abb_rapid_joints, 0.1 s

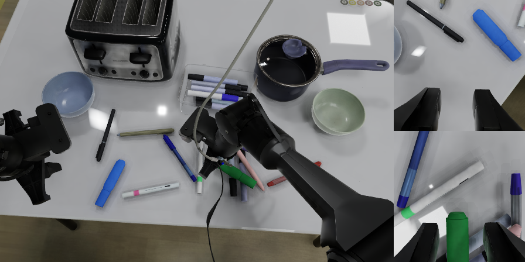R joints 34 112 -87 2 56 -21, 346 -54 63, 9 12 -99, 84 -55 1, 36. L joints -3 80 -66 0 66 58, 284 265 184, 31 -3 -95, -87 -40 -27, 25. Camera 111 -14 692, 42 1 -91, 3 -100 0
T_ROB_R: MoveAbsJ [33.8,112.3,-86.6,2.2,56.3,-21.4], vmax, fine, tool0;
T_ROB_R: g_MoveTo 35.9;
T_ROB_L: MoveAbsJ [-3.5,80.2,-66.4,-0.1,66.4,57.7], vmax, fine, tool0;
T_ROB_L: g_MoveTo 25.4;

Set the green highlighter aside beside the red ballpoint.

T_ROB_R: MoveAbsJ [34.0,115.8,-84.2,2.7,51.9,-21.6], vmax, fine, tool0;
T_ROB_R: g_MoveTo 36.4;
T_ROB_L: g_MoveTo 26.2;
